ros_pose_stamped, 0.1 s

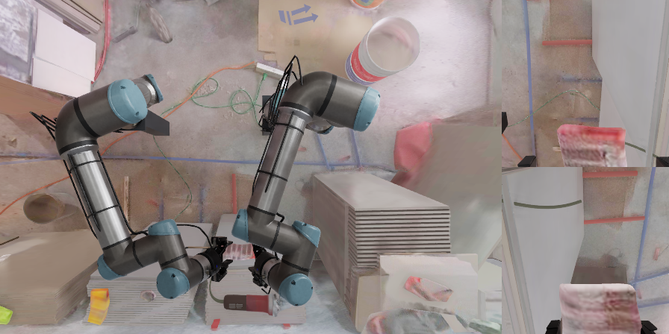R 540 131 160, 0 43 -90, -100 0 0, 59. L 540 205 186, 0 -35 -94, 100 0 0, 88. Camera 245 186 1183, 0 2 -100, 1 100 2
right_pose: {position: {x: 0.5404, y: 0.1307, z: 0.1599}, orientation: {x: -0.689, y: 0.691, z: 0.154, w: 0.156}}
right_gripper: {position: 0.0589}
left_pose: {position: {x: 0.5404, y: 0.2052, z: 0.1861}, orientation: {x: 0.696, y: 0.696, z: -0.126, w: 0.122}}
left_gripper: {position: 0.0876}

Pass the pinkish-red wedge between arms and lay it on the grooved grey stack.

right_pose: {position: {x: 0.5402, y: 0.1299, z: 0.1588}, orientation: {x: -0.689, y: 0.692, z: 0.154, w: 0.155}}
right_gripper: {position: 0.0194}
left_pose: {position: {x: 0.5404, y: 0.2312, z: 0.2135}, orientation: {x: 0.696, y: 0.696, z: -0.125, w: 0.124}}
